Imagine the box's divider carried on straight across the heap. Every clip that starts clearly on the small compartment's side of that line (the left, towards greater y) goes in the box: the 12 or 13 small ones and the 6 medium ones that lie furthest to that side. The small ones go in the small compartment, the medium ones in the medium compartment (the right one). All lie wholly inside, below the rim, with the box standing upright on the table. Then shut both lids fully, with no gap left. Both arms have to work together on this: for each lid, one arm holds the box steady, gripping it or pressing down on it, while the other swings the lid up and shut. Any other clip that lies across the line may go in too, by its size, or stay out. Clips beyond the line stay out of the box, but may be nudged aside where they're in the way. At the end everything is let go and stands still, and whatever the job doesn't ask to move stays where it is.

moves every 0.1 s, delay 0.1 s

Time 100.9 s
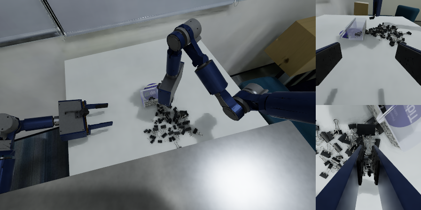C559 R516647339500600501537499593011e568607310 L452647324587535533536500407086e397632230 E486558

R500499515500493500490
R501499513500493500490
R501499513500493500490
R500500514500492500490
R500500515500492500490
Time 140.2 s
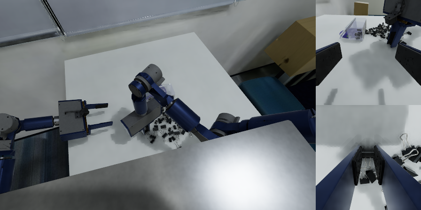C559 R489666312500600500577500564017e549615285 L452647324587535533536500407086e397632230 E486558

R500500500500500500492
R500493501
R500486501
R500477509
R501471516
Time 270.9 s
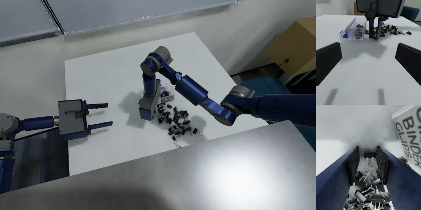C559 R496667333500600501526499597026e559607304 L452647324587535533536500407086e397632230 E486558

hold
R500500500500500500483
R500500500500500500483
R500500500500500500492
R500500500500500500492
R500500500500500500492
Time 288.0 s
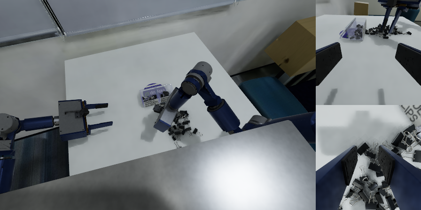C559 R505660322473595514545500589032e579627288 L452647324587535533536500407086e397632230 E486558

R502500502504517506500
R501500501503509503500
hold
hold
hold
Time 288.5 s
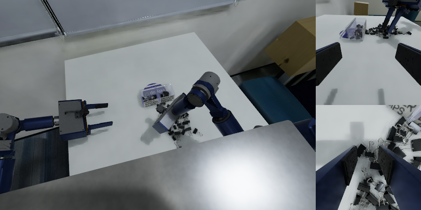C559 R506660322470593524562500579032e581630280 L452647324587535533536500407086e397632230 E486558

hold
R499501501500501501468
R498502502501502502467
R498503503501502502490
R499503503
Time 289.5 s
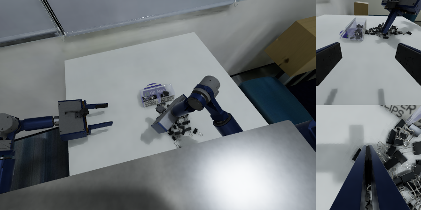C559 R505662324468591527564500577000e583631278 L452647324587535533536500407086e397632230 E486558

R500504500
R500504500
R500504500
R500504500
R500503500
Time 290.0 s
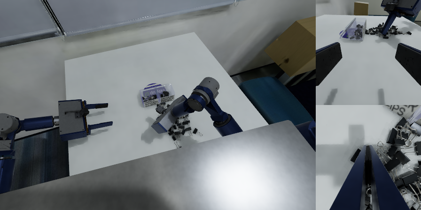C559 R504663325467590527564500577000e584631277 L452647324587535533536500407086e397632230 E486558

R500502500
R500500500
R500500500
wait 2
R498500502
R496500504
R496500505
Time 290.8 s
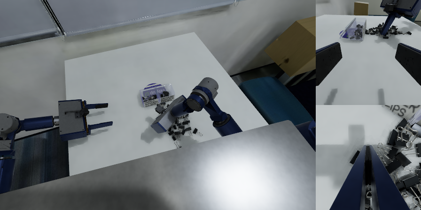C559 R504664325467590527564500577000e583631277 L452647324587535533536500407086e397632230 E486558

R497500504
R497500504
R497500504
R497499504
R497499503
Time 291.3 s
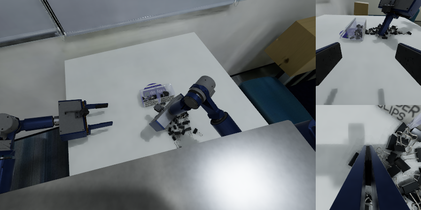C559 R502664327468591527564500577000e582631279 L452647324587535533536500407086e397632230 E486558

R497500503
R498500503
R498500503
R497500503
R497499503
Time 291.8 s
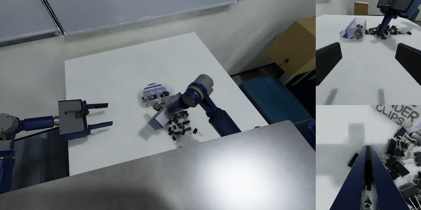C559 R501664329468591527564500577000e581630280 L452647324587535533536500407086e397632230 E486558

R497499503
R497500504
R497500503
R498500502
hold
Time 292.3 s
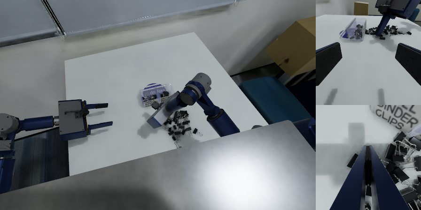C559 R500664330468591527564500577000e579629281 L452647324587535533536500407086e397632230 E486558

hold
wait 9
R501495499497503496500
R502490498494506493500
R501491498492508491526
R502495498490508490526
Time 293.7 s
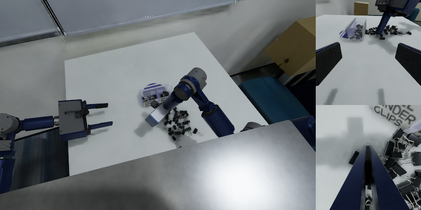C559 R501663330476594523568499573007e573627284 L452647324587535533536500407086e397632230 E486558

R502496498489509490511
R502496498489510490500
R501496498488509490500
R501497497488509491500
R500497498493505495500
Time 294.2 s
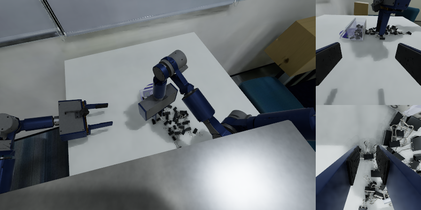C559 R502662328497600504580500560025e558618290 L452647324587535533536500407086e397632230 E486558

hold
hold
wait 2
R499501502501497500493
R498502503500494500493
R498502503500493500500
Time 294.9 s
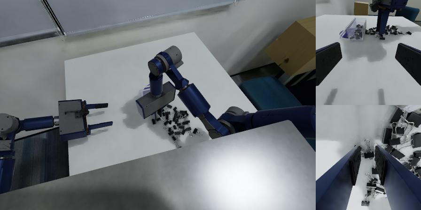C559 R502661328500600500580500560021e555615292 L452647324587535533536500407086e397632230 E486558

R498502503500493500500
R498502502500493500500
R497502502500493500500
R497502503500493500500
R498501503500493500500
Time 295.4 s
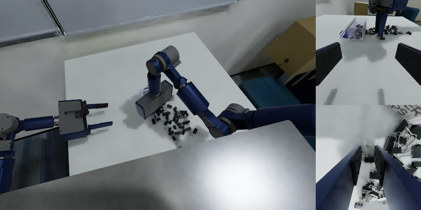C559 R500662330500600500571500570019e555613294 L452647324587535533536500407086e397632230 E486558

R498501503500493500500
R498502503500493500500
R497502503500493500500
R497502502500493500500
R498502502500494500500
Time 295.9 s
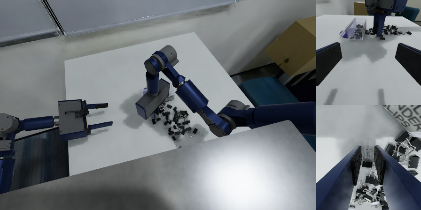C559 R499663331500600500561500579019e555612296 L452647324587535533536500407086e397632230 E486558

R498502503500494500500
R498503503500494500500
R499502502500495500500
R500503501
R500504500
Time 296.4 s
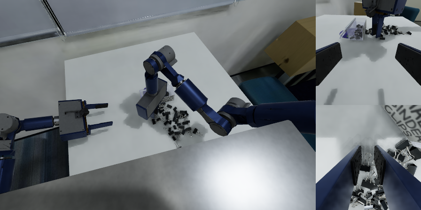C559 R498665332500600500553500585019e555611298 L452647324587535533536500407086e397632230 E486558

R500504500
R500503501
R500503500
R500500500
R500500500
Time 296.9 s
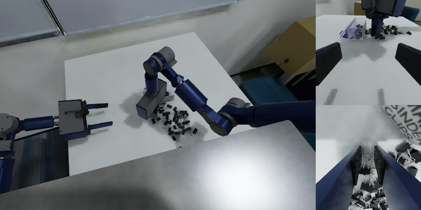C559 R498666333500600501553500585019e555611298 L452647324587535533536500407086e397632230 E486558

hold
hold
hold
R501493500500503500500
R502487501500506500500
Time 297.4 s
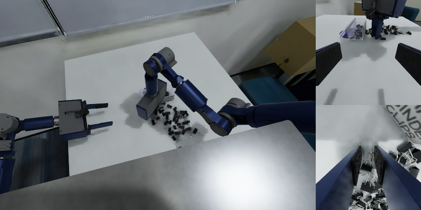C559 R498666332500600500553500585019e555612297 L452647324587535533536500407086e397632230 E486558

R502491501500508500500
R503496501500510500500
R502498501500508500500
R502499501500509500500
R503500501500512500500
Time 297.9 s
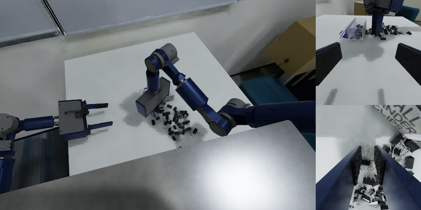C559 R500663333500600500565499576019e555611297 L452647324587535533536500407086e397632230 E486558

R503500501500507500500
hold
hold
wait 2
R498501501
R497502501
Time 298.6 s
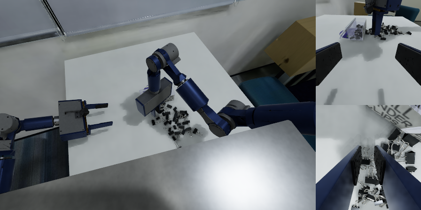C559 R500663333500600500572500569019e555612296 L452647324587535533536500407086e397632230 E486558

R497502501
R497501502
R497502502
R498503501
R499504501
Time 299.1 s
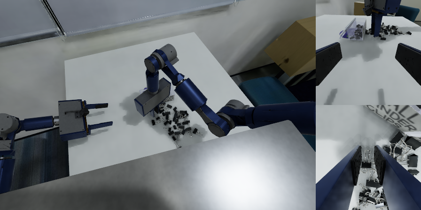C559 R499664334500600500572500569019e554611296 L452647324587535533536500407086e397632230 E486558

R499503500
R499502500
R500503500
R500504500
R500503500
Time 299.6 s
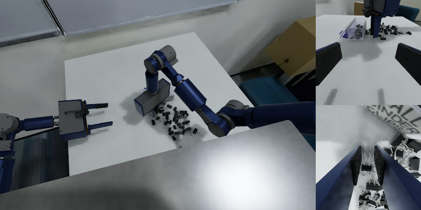C559 R499665334500600500572500569019e554611296 L452647324587535533536500407086e397632230 E486558

R500503500
R500504500
R500504500
R500503500
hold
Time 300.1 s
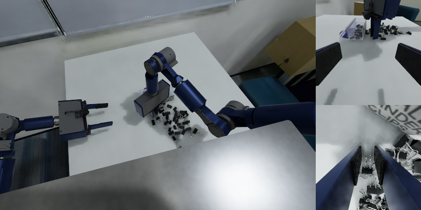C559 R498667334500600500572500569019e554612296 L452647324587535533536500407086e397632230 E486558

hold
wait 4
R500500500500500500486
R500500500500500500486
hold
hold
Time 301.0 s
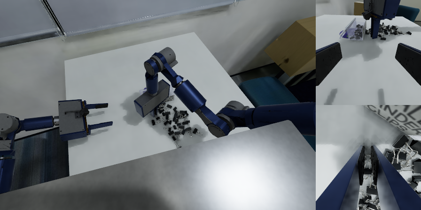C559 R498667334500600501572500569009e554612296 L452647324587535533536500407086e397632230 E486558

hold
R500494500
R500488500
R500479500
R500472501
R499465501
R499461502
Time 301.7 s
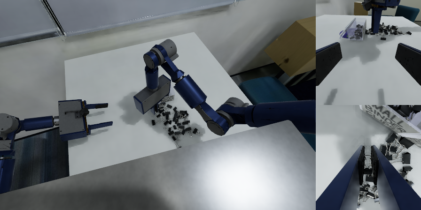C559 R499658334501600500572499570009e553609298 L452647324587535533536500407086e397632230 E486558

R499477501
R499494500
hold
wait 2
R499496504502493502491
R498492507503485504491
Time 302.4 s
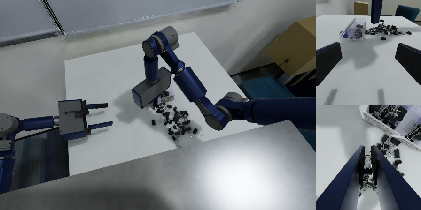C559 R498650335500600501570500571009e551606300 L452647324587535533536500407086e397632230 E486558

R498493510503483504492
R497496512504484504492
R497499513503484505492
R497500513502484505492
R497500513503484505492
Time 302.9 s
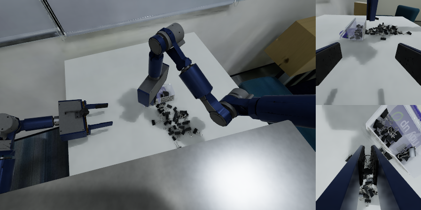C559 R496648340491599505545500589009e556606304 L452647324587535533536500407086e397632230 E486558

R497499512503484505492
R497500512501485505492
R496500513501485505492
R497500513501484506492
R497500513501484506492
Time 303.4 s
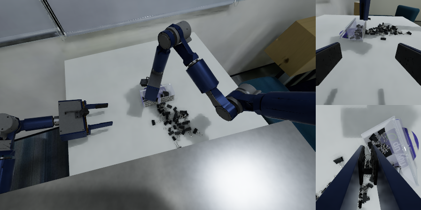C559 R494648346479598504516500599009e561605308 L452647324587535533536500407086e397632230 E486558

R497500513500485505492
R497499512500484505492
R497499512500484506492
R497500513499485506492
R498505510499489504492
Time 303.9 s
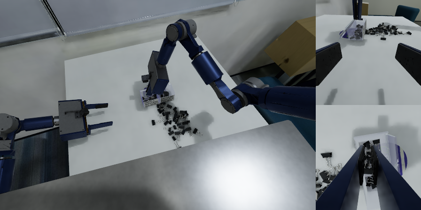C559 R492648353469595496485500599009e565603313 L452647324587535533536500407086e397632230 E486558

R498509506499493502492
R499506502500497501492
R500506500
R500508501
R500508501
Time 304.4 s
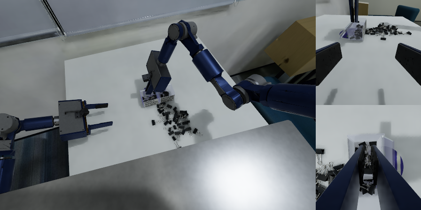C559 R492651355467594493476499597009e566601314 L452647324587535533536500407086e397632230 E486558

R500506500
R500506500
R501506500
R500505500
R500503500500500500514
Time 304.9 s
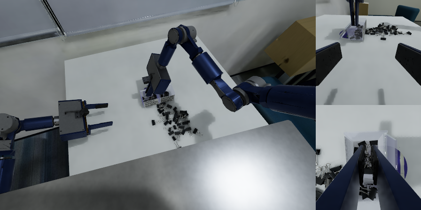C559 R491654355466594492476499597009e566602314 L452647324587535533536500407086e397632230 E486558

R500501500500500500507
hold
hold
hold
hold
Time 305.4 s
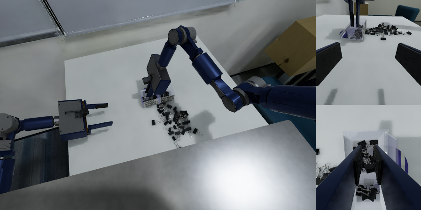C559 R491655355466594492476499597016e566602314 L452647324587535533536500407086e397632230 E486558

hold
R500488500
R500476500
R500483501
R500495500
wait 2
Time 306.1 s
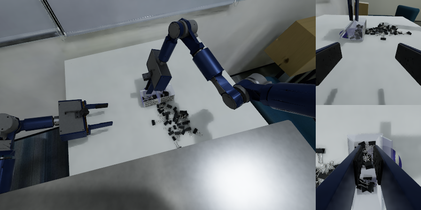C559 R492649356467594493476499597016e566601315 L452647324587535533536500407086e397632230 E486558

hold
R502500495500500498517
R504501489500499497517
R504501486501499497505
R505501486501500497500
R505502487501500496500
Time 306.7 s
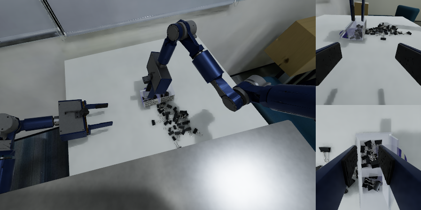C559 R493649351470595493475499597032e566602314 L452647324587535533536500407086e397632230 E486558

R504502487501500496500
R504501487501499497500
R504501488501499497500
R504501488501500497500
R504501488501500497500
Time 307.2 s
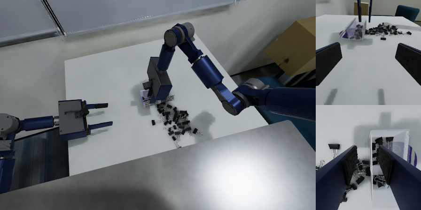C559 R496650344477597495475499597032e567605312 L452647324587535533536500407086e397632230 E486558

R504502487500500497500
R504501488500500497500
R503503488501499497500
R503505488501499497500
R504506488501500497500
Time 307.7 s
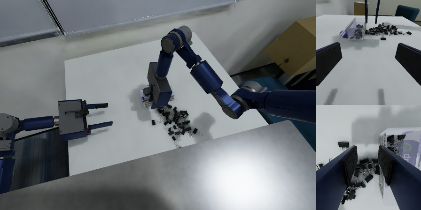C559 R498651338482598496474500597032e566607310 L452647324587535533536500407086e397632230 E486558

R504507489501500496500
R504508488501499496500
R504507488501499497500
R504507489501500497500
R503506490501500497500
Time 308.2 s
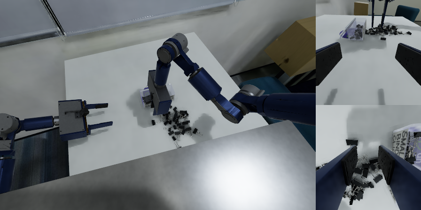C559 R500655332488599497474499596032e566609307 L452647324587535533536500407086e397632230 E486558

R503506490501500497500
R503505491
R502504494500499498500
R502504494
R501504494501500498500
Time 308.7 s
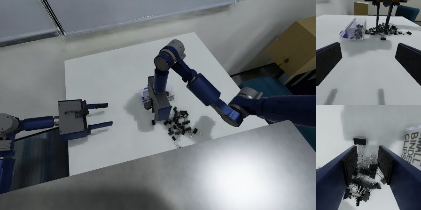C559 R501658327492600498473500596032e566611305 L452647324587535533536500407086e397632230 E486558

R502503494
R501503494500500498500
R501503495
R501502496
R502502496501500499500
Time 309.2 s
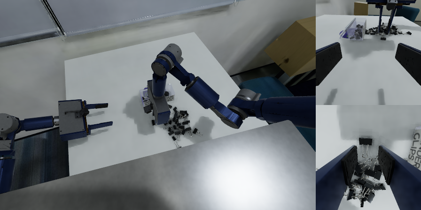C559 R502659325495600499473500596032e566612304 L452647324587535533536500407086e397632230 E486558

R501502496
R501502497500500499500
R501502497500500498500
R501502497
R501502497
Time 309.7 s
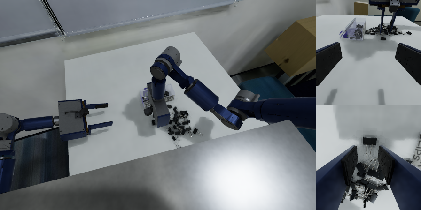C559 R502660323498600500473500596032e566612303 L452647324587535533536500407086e397632230 E486558

R501502496501500499500
R501502496
R501502497
R501502497500499499500
R501502497
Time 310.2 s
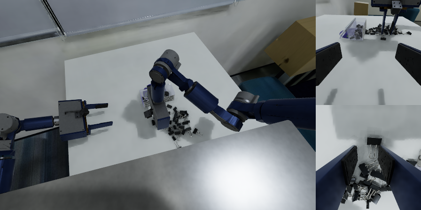C559 R503662321499600501473499596032e566613302 L452647324587535533536500407086e397632230 E486558

hold
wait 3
R499500501
R497501502
R496502502
R496502502
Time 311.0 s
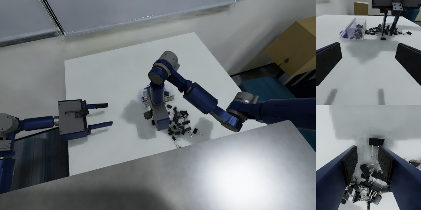C559 R503663320500600500473500596032e565613302 L452647324587535533536500407086e397632230 E486558

R498501501
R498500501
R497501502
R496502502
R496502502
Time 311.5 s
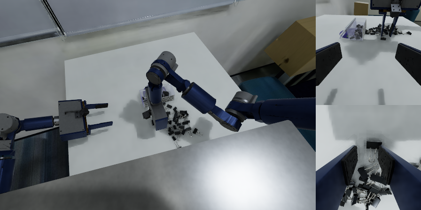C559 R501663321500600500473500596032e564613302 L452647324587535533536500407086e397632230 E486558

R497501501
R497501501500499500500
R497501502
R497501502
R497501502
